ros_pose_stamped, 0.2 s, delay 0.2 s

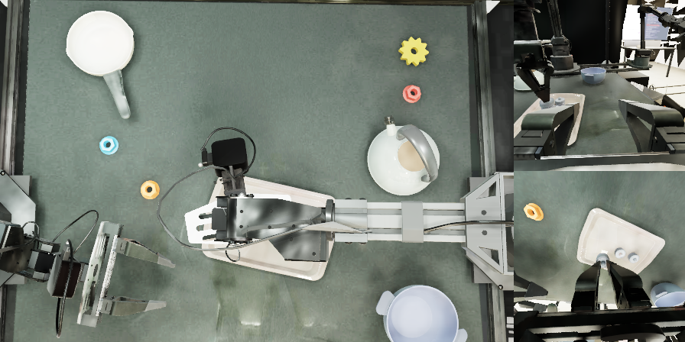R 8 20 86, 0 -1 -100, 17 -98 1, 8. L -80 135 117, -24 -97 1, -97 24 1, 50. Camera 7 17 856, 11 -3 -99, 0 -100 3
right_pose: {position: {x: 0.0080, y: 0.0203, z: 0.0860}, orientation: {x: 0.996, y: 0.088, z: 0.001, w: 0.004}}
right_gripper: {position: 0.0078}
left_pose: {position: {x: -0.0800, y: 0.1355, z: 0.1168}, orientation: {x: 0.437, y: -0.553, z: 0.437, w: 0.559}}
left_gripper: {position: 0.0504}

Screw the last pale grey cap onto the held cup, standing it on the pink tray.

right_pose: {position: {x: 0.0170, y: 0.0190, z: 0.0664}, orientation: {x: 0.996, y: 0.087, z: 0.001, w: 0.006}}
right_gripper: {position: 0.0000}
left_pose: {position: {x: -0.0797, y: 0.1372, z: 0.1128}, orientation: {x: 0.438, y: -0.556, z: 0.435, w: 0.556}}
left_gripper: {position: 0.0507}
